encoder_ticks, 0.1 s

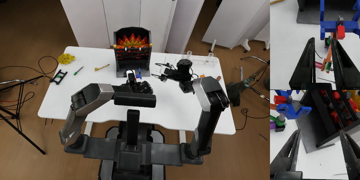R joints 17 114 -50 -42 43 -48, 401 -94 181, 46 84 -28, 80 -26 54, 58. L joints -60 120 -78 21 56 -58, 324 47 153, 85 19 -49, 22 -98 0, 25. Camera -163 -15 902, 50 3 -87, 8 -100 1
2243,3349,1477,1571,2533,1500,58,1370,3408,1164,2286,2683,1391,25

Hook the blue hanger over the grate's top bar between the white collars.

2243,3349,1477,1571,2533,1500,58,1370,3401,1187,2256,2683,1394,24
